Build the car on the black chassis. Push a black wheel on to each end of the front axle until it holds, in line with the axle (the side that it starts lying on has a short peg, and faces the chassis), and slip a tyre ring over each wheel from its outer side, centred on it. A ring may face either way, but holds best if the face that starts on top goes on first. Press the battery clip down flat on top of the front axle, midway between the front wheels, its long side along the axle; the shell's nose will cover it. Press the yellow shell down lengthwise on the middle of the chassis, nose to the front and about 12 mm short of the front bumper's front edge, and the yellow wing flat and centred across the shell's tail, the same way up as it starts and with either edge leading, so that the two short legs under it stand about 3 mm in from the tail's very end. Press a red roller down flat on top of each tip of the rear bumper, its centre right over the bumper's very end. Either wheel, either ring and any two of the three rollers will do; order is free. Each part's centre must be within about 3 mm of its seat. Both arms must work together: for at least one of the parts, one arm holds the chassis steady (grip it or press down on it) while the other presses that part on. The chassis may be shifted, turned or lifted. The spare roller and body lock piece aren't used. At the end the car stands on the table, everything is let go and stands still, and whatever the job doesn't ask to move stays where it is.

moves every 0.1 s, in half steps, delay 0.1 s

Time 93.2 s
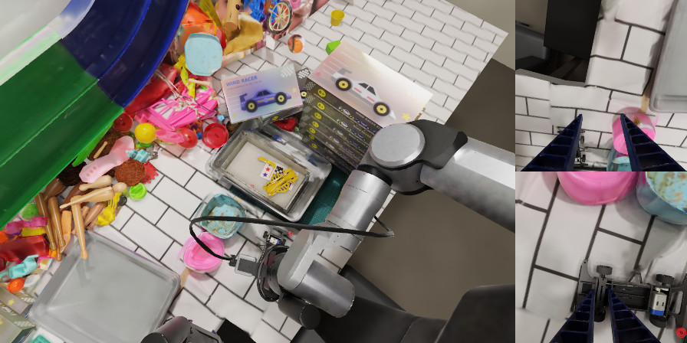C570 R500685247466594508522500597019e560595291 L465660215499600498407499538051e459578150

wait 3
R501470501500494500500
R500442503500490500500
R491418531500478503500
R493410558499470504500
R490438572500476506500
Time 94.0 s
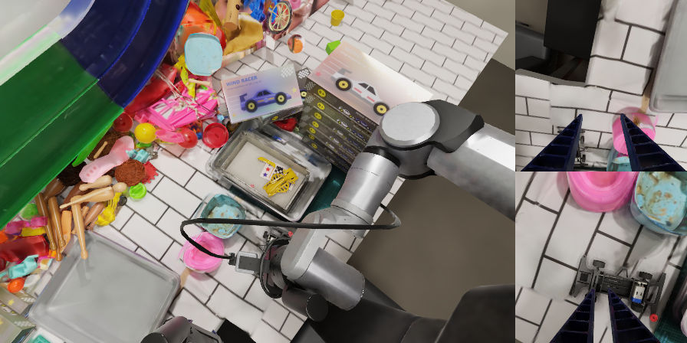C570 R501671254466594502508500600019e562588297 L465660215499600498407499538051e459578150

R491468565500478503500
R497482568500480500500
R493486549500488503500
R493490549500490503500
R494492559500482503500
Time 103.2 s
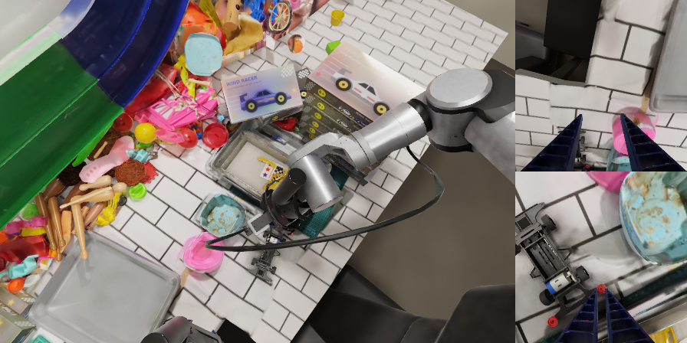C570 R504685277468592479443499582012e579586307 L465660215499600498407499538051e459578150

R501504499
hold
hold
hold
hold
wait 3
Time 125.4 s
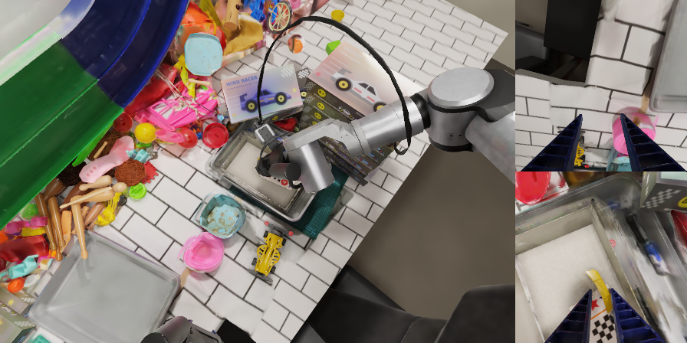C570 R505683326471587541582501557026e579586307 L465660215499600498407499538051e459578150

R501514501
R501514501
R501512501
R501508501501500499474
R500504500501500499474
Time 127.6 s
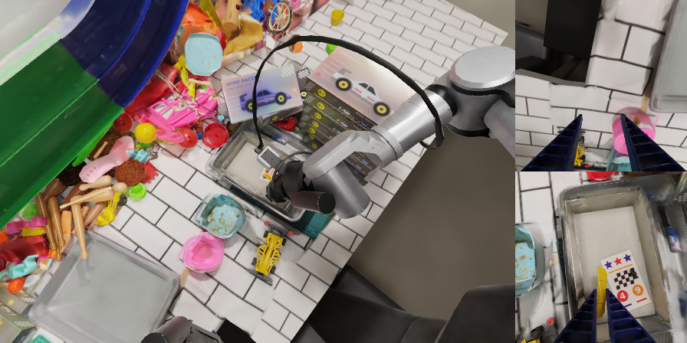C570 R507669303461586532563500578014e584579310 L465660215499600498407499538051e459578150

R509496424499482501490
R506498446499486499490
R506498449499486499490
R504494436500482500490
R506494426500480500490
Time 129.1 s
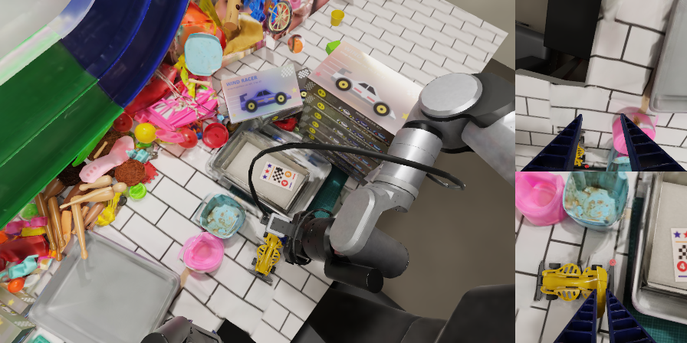C570 R511671267452586516533500594014e578587306 L465660215499600498407499538051e459578150

R501512493500496500490
R499512493
R500512494500496500490
R500512494
R500510494500496500490
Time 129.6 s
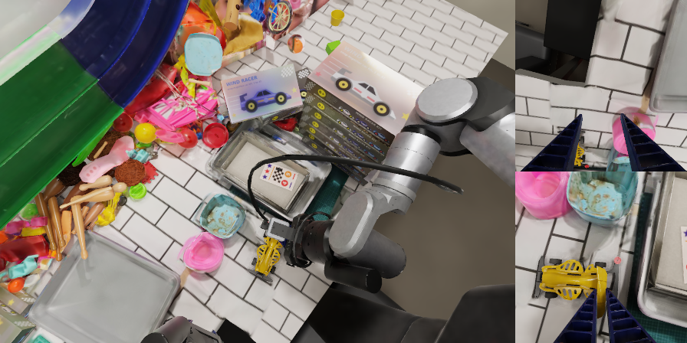C570 R511674266452586515530500595014e578588305 L465660215499600498407499538051e459578150

R499506496
hold
hold
hold
R492508500
R486516503500502500490
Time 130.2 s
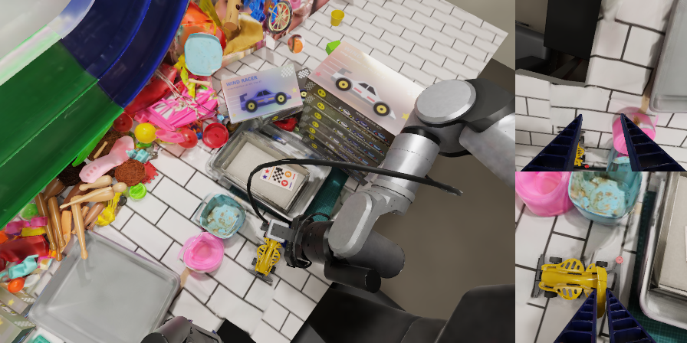C570 R511676265452586514529500596014e578589305 L465660215499600498407499538051e459578150

R486514503
R493514501
R497514500
R500512500
R501510499
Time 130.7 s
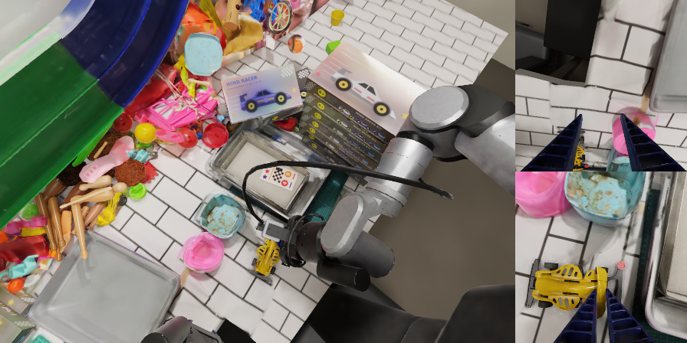C570 R509679266452586515530500595014e577591303 L465660215499600498407499538051e459578150

R501512499
R501514499
R501510499
R503506497
R504504499
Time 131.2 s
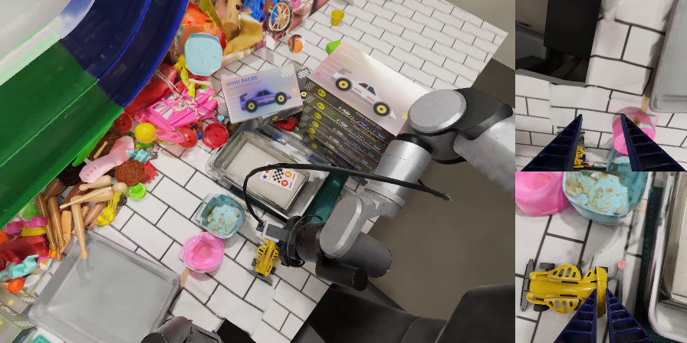C570 R509681266451586515530500595014e577592303 L465660215499600498407499538051e459578150

R504504499
R504504499
R504504499
R504504499
R504504499
R504504499
R504502499
R503502497
R503502497
R504502499
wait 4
R501500499499500499514
R501498499499500499513
R499498501500500500510
hold
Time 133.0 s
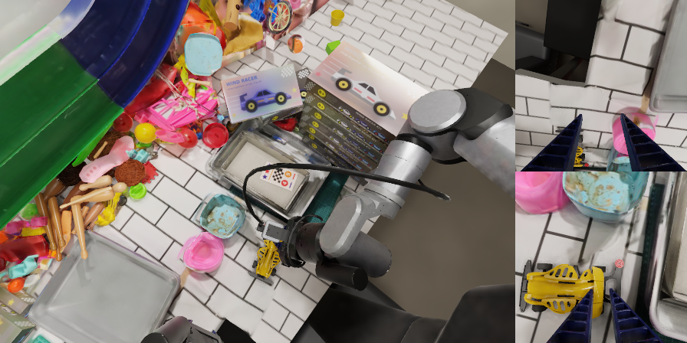C570 R509681266452587514530501595024e577591303 L465660215499600498407499538051e459578150

R499470501
R497442500
R492408491
R496392479
R499414473
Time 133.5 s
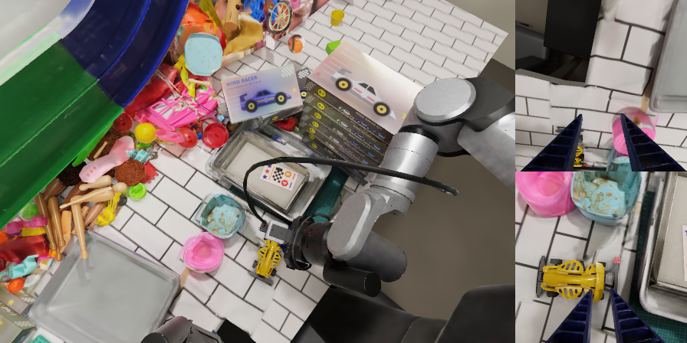C570 R512667263454588514530500595025e576587305 L465660215499600498407499538051e459578150

R497442477
R496472487
R489484497
R489490503
R489490503
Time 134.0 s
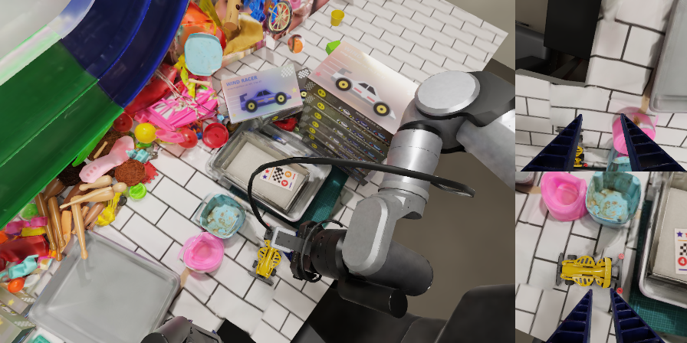C570 R513661259453587514529501596025e574585305 L465660215499600498407499538051e459578150

R489490503
R490490504
R493494501
R494496503
R496498501
hold
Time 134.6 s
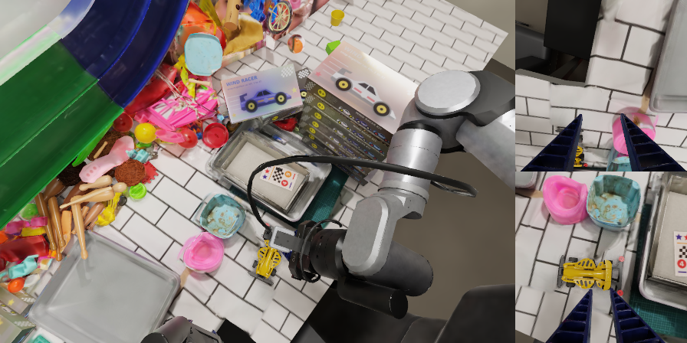C570 R512660260452587514530501595025e573584305 L465660215499600498407499538051e459578150

hold
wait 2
R499502499501492496521
R499506499503482492521
R496510499504472490511
R497514503507466487500
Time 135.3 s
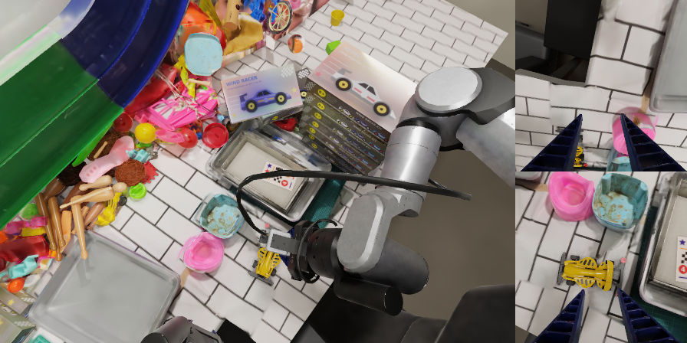C570 R511661259454588510517498599045e572582306 L465660215499600498407499538051e459578150

R497514503507466487500
R497514503507466487500
R497516503506466486500
R496514501506466486500
R496514501507464487500
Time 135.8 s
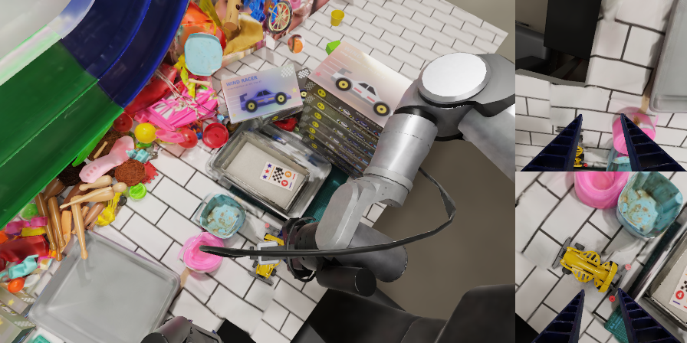C570 R510664259464593502482492598045e568576306 L465660215499600498407499538051e459578150

R497514500506464486500
R497516500506466486500
R496514501507466487500
R497514500506466486500
R496514501506466486500
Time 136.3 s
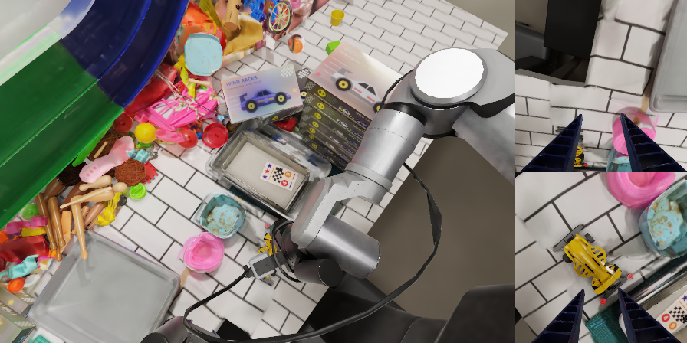C570 R509668258477597496449491585045e561572303 L465660215499600498407499538051e459578150

R496514501507466487500
R497514500507464487500
R497514500506464486500
R496514501506468486500
R497510503504482493500
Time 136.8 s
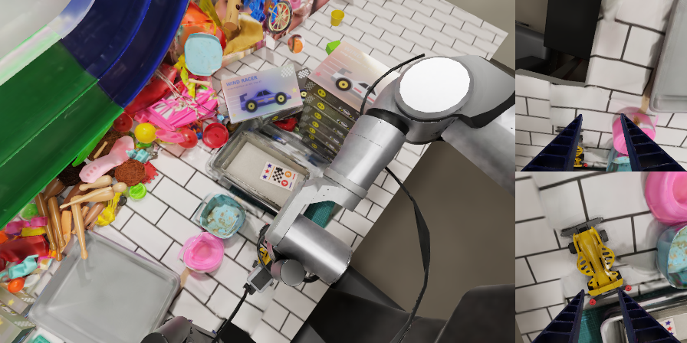C570 R508671258490599496422495563045e554570299 L465660215499600498407499538051e459578150

R500510503504482493500
R501512501506472489500
R499508501503480492500
R500508503504480493500
R500512503506474489500
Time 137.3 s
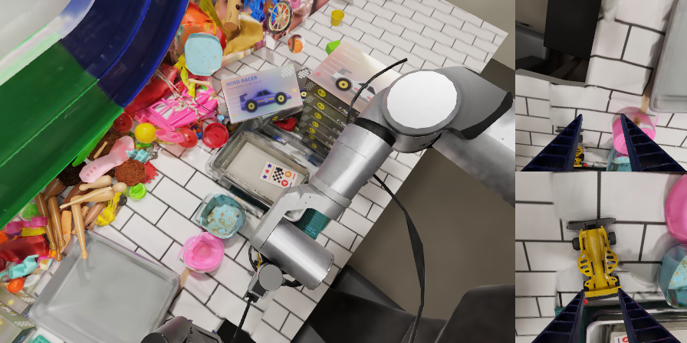C570 R507673258497600499411498546045e549571295 L465660215499600498407499538051e459578150

R501508501503484492500
R501502504
R504502501
R504502501
R504502501
R504502501
hold
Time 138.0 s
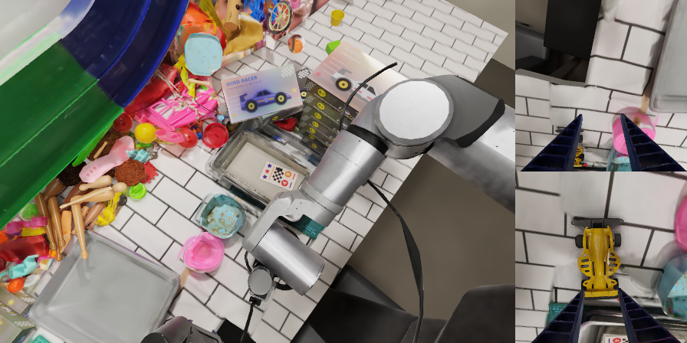C570 R507674258500600500408500539045e547571292 L465660215499600498407499538051e459578150

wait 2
R501516501
R503526503
R504530499
R501524499
R501518499
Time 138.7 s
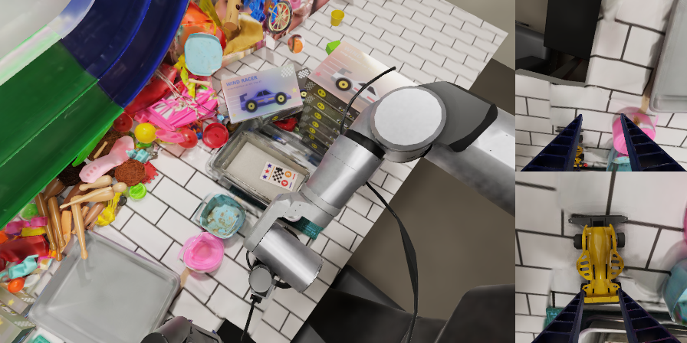C570 R508679258501600500408501540045e547574292 L465660215499600498407499538051e459578150

R500516500
R500514497
R500514497
R500514497
R500510497
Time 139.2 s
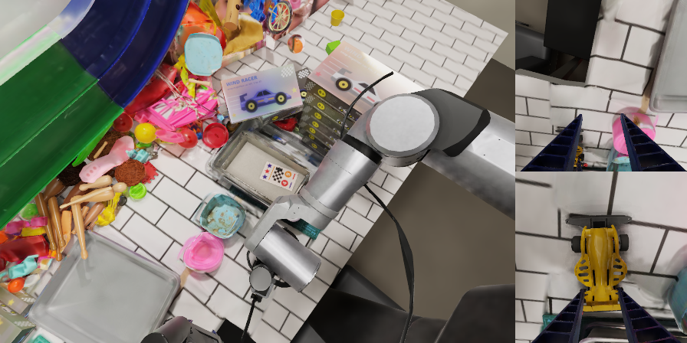C570 R508682258501600500408501540045e547576291 L465660215499600498407499538051e459578150

R499506499501500501460
R499502499500500503460e506512503
R500502497499500501470e506510503
R501502496499500499474
R500502497499500499474
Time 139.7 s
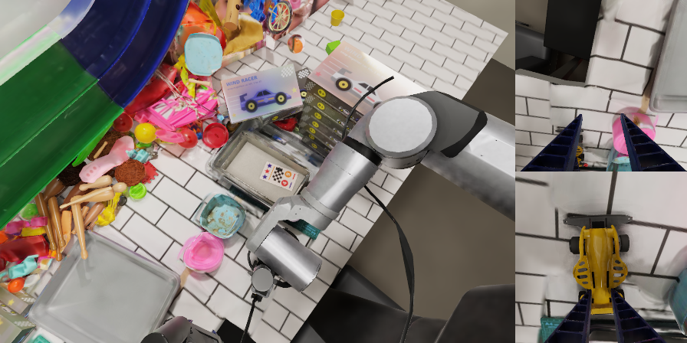C570 R508683259500600500408500540027e548577291 L465660215499600498407499538051e459578150

R500502497500500500474
hold
R501504499
R501504499
R501504499
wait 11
R497502500
R496502501
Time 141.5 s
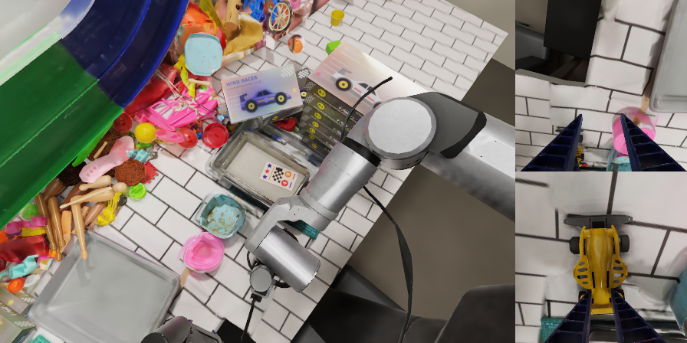C570 R508683258501600500408500540027e548577291 L465660215499600498407499538051e459578150

R496502501
R496502501
R497502500
hold
R496502501
R496502501
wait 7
R496502501
R494502503
R494502503
R494502503
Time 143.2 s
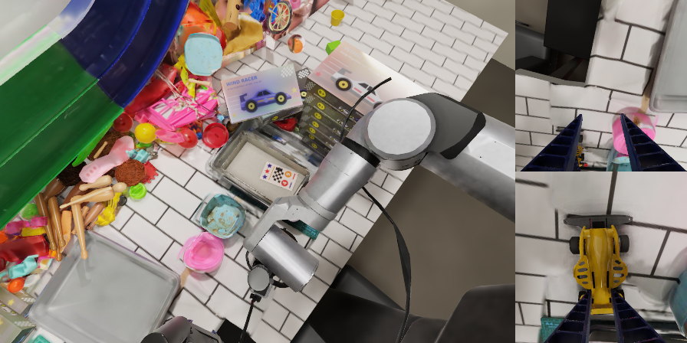C570 R507683258501600500408501540027e547577290 L465660215499600498407499538051e459578150

R496502501
R496502501
R496502501
R496502501
R496502501
R496502501
R496502501
R496502501
R496502501
R496502501
R496502501
R494502503
R494502503
R494502503
R494502503
R494502503
R494502503
R494502503
R494502503
R494502503
R494502503
R494502503
R494502503
R494502503
R494502503
R494502503
R494500503500500503526
R494500503500500503526
R496500504499500501521
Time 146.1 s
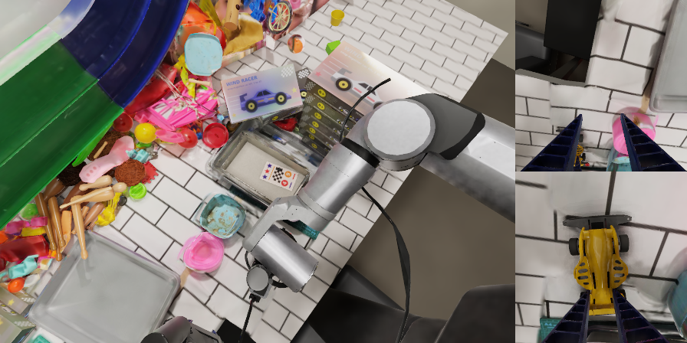C570 R506683258500600500408500540048e547577290 L465660215499600498407499538051e459578150

hold
hold
hold
R500470500
R500442500
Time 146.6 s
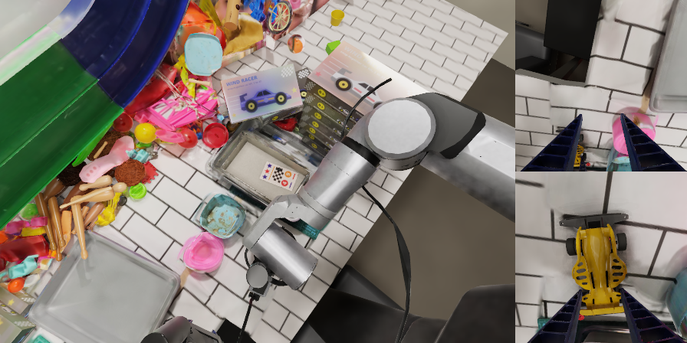C570 R507681259501600499408501540051e548575292 L465660215499600498407499538051e459578150

R499408507
R504390513
R501414516
R501444513
R503474508
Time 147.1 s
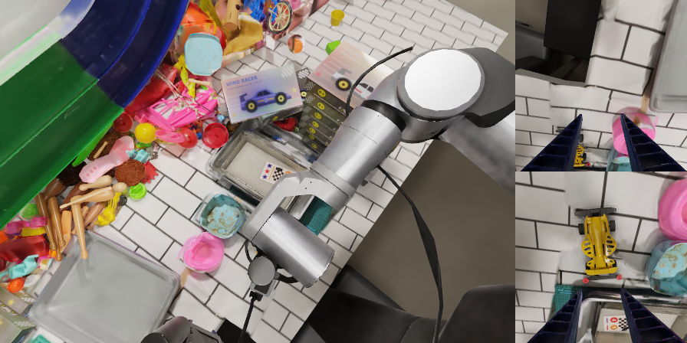C570 R508661262501600499408501540051e551564297 L465660215499600498407499538051e459578150

R497490503
hold
hold
hold
hold
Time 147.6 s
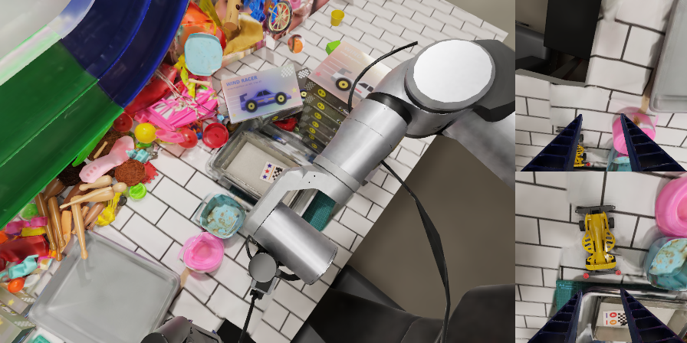C570 R508660262500600500408500540051e551562298 L465660215499600498407499538051e459578150

hold
hold
hold
hold
hold
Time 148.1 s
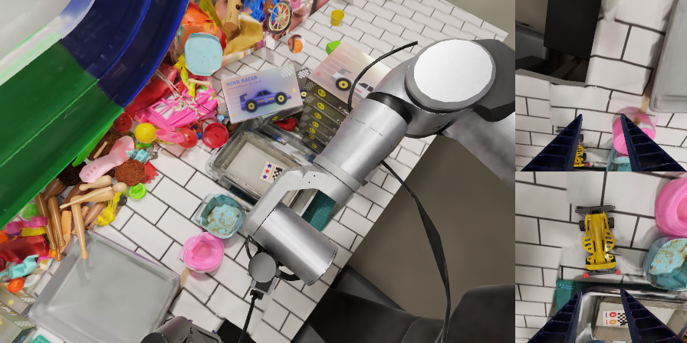C570 R508659262500600500408500540051e551562298 L465660215499600498407499538051e459578150

hold
hold
hold
hold
hold
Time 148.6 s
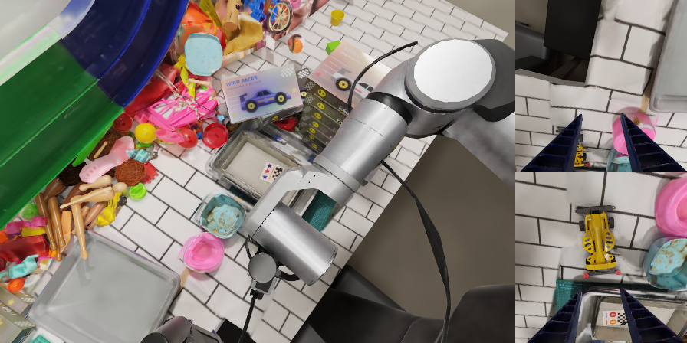C570 R508659262500600500408500540051e551562298 L465660215499600498407499538051e459578150

done
